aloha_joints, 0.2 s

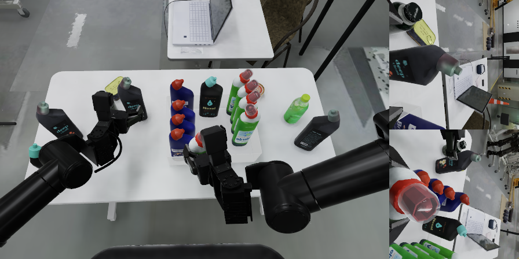R joints 80 -141 -44 -138 -100 -24 -67, 409 -42 270, 80 26 -55, 31 -95 1, 65. L joints -29 46 -50 -99 65 16 36, 601 202 181, 90 -11 -43, -12 -99 0, 105. Camera 146 -7 851, 47 -3 -88, -2 -100 2
[-0.506, 0.809, -0.865, -1.733, 1.132, 0.286, 0.628, 0.99, 1.394, -2.463, -0.765, -2.406, -1.738, -0.413, -1.177, 0.61]

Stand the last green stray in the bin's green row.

[-0.506, 0.809, -0.865, -1.733, 1.132, 0.286, 0.628, 0.98, 1.394, -2.463, -0.767, -2.406, -1.733, -0.417, -1.178, 0.23]
